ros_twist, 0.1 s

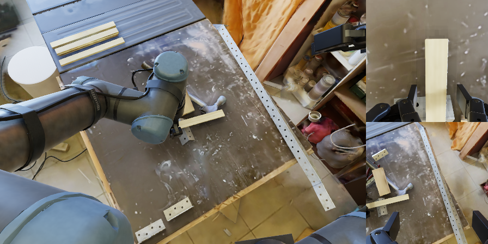R 369 -347 439, 49 -1 -87, -2 -100 -1, 87. L 435 -60 29, 0 0 -100, 98 20 0, 52. Camera 91 -13 779, 43 -11 -90, -13 -99 6

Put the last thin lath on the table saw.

right_twist: {linear: {x: 0.000, y: 0.000, z: 0.000}, angular: {x: 0.00, y: 0.00, z: 0.00}}
right_gripper: {position: 0.088}
left_twist: {linear: {x: 0.000, y: 0.000, z: 0.000}, angular: {x: 0.00, y: 0.00, z: 0.00}}
left_gripper: {position: 0.047}
